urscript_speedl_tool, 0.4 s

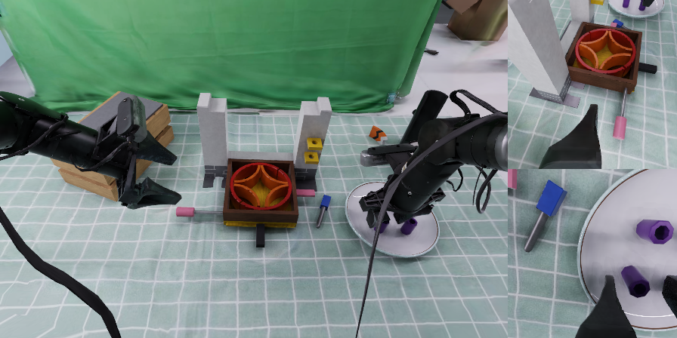R 260 470 324, -2 99 11, 98 0 17, 49. L -129 384 339, 75 64 18, 24 0 -97, 83. Camera 517, 2 73 69, 100 -3 0

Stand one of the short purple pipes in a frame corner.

speedl(in_tool([0.000, 0.000, -0.001, 0.02, 0.00, 0.00]), a=5) # right
rq_move(232) # right
speedl(in_tool([0.000, 0.000, 0.000, 0.00, 0.00, 0.00]), a=5) # left
rq_move(42) # left
